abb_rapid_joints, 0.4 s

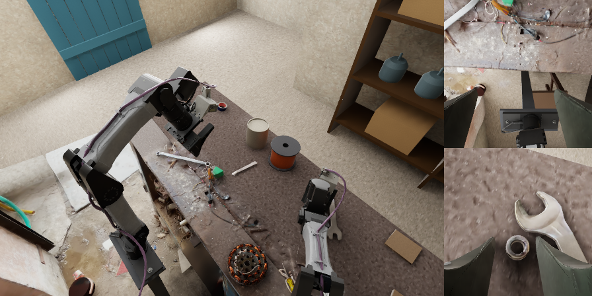R joints 32 163 140 -3 14 7, 636 37 12, 87 26 -41, 28 -96 0, 46. L joints 11 86 109 -87 5 10, 279 357 288, 45 0 -89, -1 -100 0, 87. Camera -4 -133 845, 45 53 -72, 76 -65 0
T_ROB_R: MoveAbsJ [31.6,162.8,140.3,-2.6,13.8,6.7], vmax, fine, tool0;
T_ROB_R: g_MoveTo 45.9;
T_ROB_L: MoveAbsJ [10.9,86.3,109.2,-86.6,4.9,10.4], vmax, fine, tool0;
T_ROB_L: g_MoveTo 87.0;

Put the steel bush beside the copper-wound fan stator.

T_ROB_R: MoveAbsJ [31.5,162.7,140.3,-2.5,13.8,6.5], vmax, fine, tool0;
T_ROB_R: g_MoveTo 6.6;
